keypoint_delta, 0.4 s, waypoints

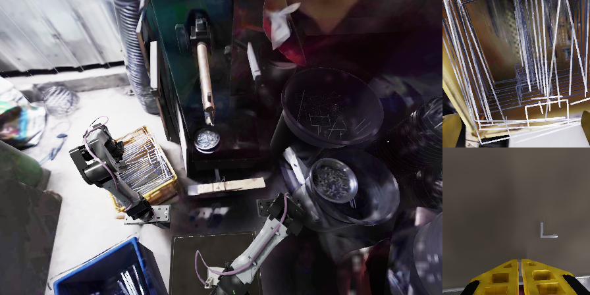R 49 899 -56, 12 99 1, -2 -1 100, 3. L -515 958 444, 2 100 -1, -34 2 94, 93. Camera 1355, -1 88 48, 100 1 0

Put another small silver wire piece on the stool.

R496534472498499504497500495 L500500500499500504502500496
